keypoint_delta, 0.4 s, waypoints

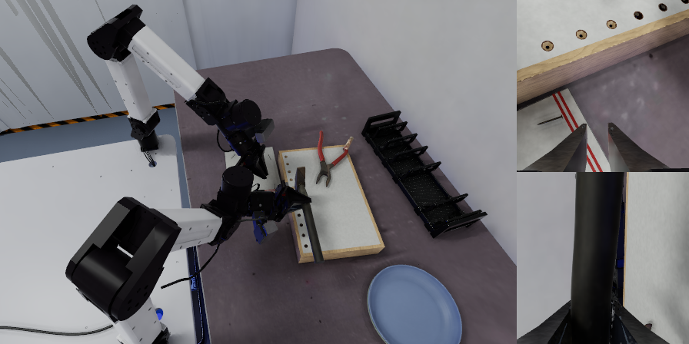R 112 586 319, 97 20 14, -21 98 3, 21. L 14 638 435, 54 74 -41, -35 -24 -90, 12. Camera 719, 0 82 57, 100 0 0

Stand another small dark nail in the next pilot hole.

R500498500496520499504480498 L490484515449544535427546539
